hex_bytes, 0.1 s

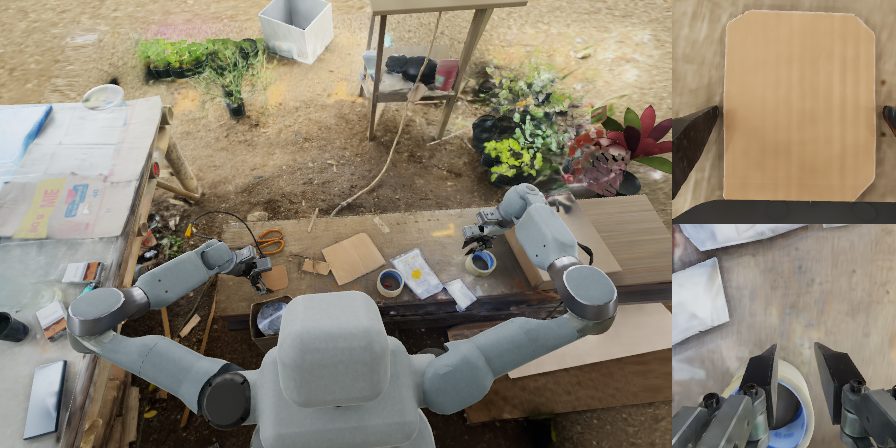R 433 1153 563, -26 96 -4, -20 -1 98, 25. L -256 1250 500, 41 91 11, 27 0 -96, 101. Camera 1252, -1 86 51, 100 2 0

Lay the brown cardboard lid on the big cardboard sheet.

7018147BE81D7DF7D0BD6800800800800800800000
